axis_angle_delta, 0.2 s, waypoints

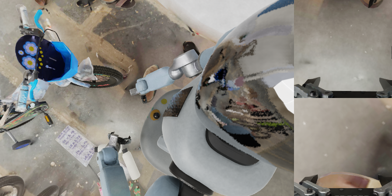R 295 -111 6, 3 5 -100, 73 -68 -1, 104. L 266 200 174, 9 -36 -93, -97 -25 1, 103. Camera 137 94 1313, 9 -16 -98, -88 -48 0

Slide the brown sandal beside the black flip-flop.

right position: -0.8 -3.6 0.1; rotation: -0.50 0.27 0.83 3.7
left position: 0.0 0.0 0.0; rotation: 0.76 0.24 0.61 0.1; gripper: 10.4
